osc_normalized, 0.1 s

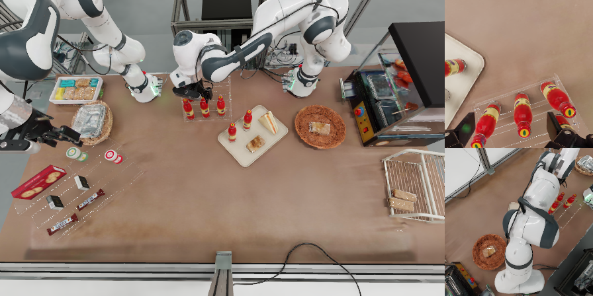R 263 -636 278, -1 0 -100, -30 -95 0, 87. Camera 843 -492 1067, -37 -3 -93, 0 100 -3

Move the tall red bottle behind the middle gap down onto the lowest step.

done
